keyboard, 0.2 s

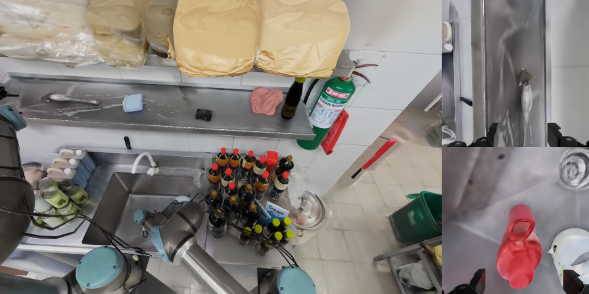R -314 1403 487, 34 93 16, -42 0 91, 88. L -738 483 599, 6 57 82, 4 -82 57, 59. Camera 1669, 2 76 65, 100 -3 0

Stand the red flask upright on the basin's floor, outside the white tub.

R> a12 r33 s6
